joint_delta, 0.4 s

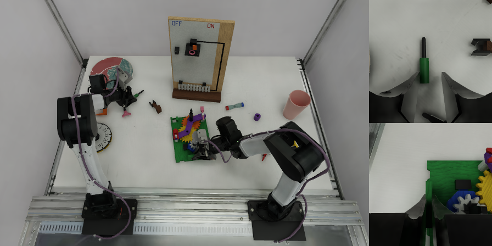R joints 36 101 34 21 -54 -40, 202 -7 36, -14 90 -42, 99 15 0, 8. L joints 9 123 71 8 47 34, 501 282 29, 60 -65 -47, -73 -68 1, 34. Camera -169 18 962, 49 2 -87, 1 -100 -1

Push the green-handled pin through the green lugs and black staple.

R500500500500500500492 L487520514525466471501
